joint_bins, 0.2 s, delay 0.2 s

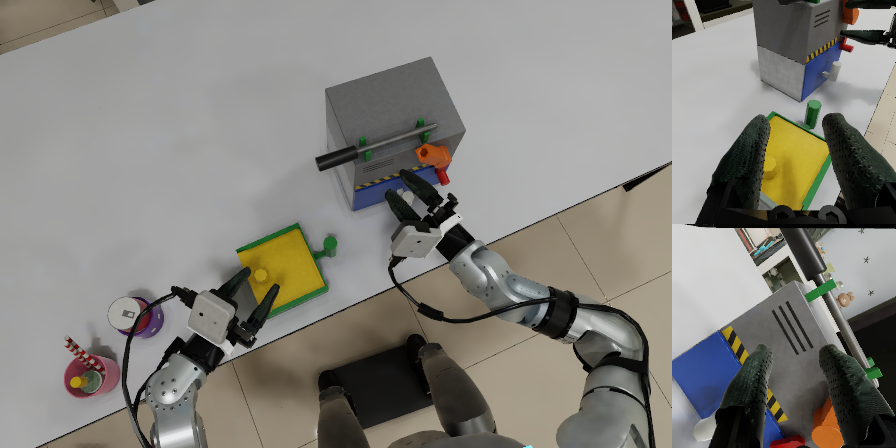R joints -29 -44 37 -18 1 33 -8, 398 -95 184, 94 34 -11, 27 -50 82, 34. L joints -18 58 8 -15 -42 43 -47, 327 145 180, 61 -73 -31, -76 -65 2, 37. Camera 175 81 869, 28 -10 -96, -33 -94 0

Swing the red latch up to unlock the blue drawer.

143 134 112 131 144 121 125 117 125 130 121 129 132 136 133 125
